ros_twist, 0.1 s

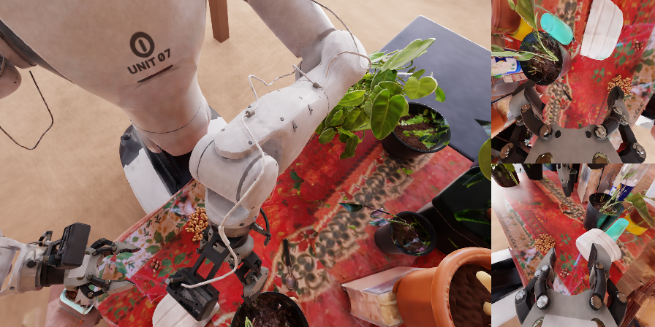R 343 -219 187, 47 82 -33, 88 -45 14, 63. L 457 -62 218, 38 -34 -86, -89 -39 -24, 120. Camera 482 -38 734, -35 22 -91, 54 84 0

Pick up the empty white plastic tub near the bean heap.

right_twist: {linear: {x: -0.034, y: 0.004, z: -0.003}, angular: {x: 0.02, y: -0.05, z: 0.26}}
right_gripper: {position: 0.057}
left_twist: {linear: {x: -0.017, y: -0.155, z: -0.048}, angular: {x: 0.05, y: 0.15, z: -0.22}}
left_gripper: {position: 0.120}
